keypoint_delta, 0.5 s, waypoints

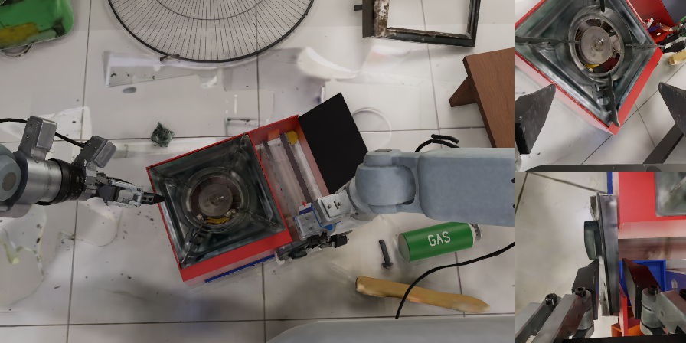R 101 1095 194, -34 93 -15, -36 2 93, 22. L -195 938 251, 62 78 11, 74 -53 -41, 86. Camera 1183, 0 96 30, 100 0 0

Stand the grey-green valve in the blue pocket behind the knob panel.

R501473499501500496498500505 L503505520461532502526481481
